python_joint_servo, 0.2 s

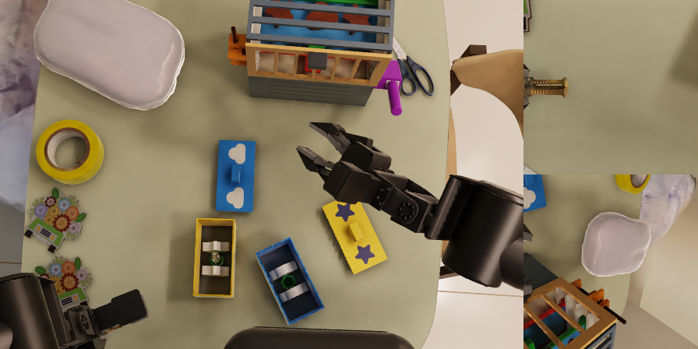R joints -44 -55 75 -126 -33 29 -7, 430 -21 247, 58 67 -46, 81 -39 44, 34. L joints -16 85 -75 -137 41 57 4, 115 335 51, -2 -3 -100, -90 -43 3, 16. Camera 163 45 1168, 22 1 -97, 5 -100 0
right.servo_j([-0.776, -0.957, 1.303, -2.196, -0.570, 0.504, -0.121])
right.gripper.move(0.034)
left.servo_j([-0.286, 1.489, -1.306, -2.398, 0.714, 0.997, 0.065])
left.gripper.move(0.016)

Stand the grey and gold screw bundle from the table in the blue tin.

right.servo_j([-0.836, -0.989, 1.347, -2.194, -0.478, 0.468, 0.030])
left.servo_j([-0.330, 1.499, -1.278, -2.425, 0.648, 0.953, -0.094])
left.gripper.move(0.000)
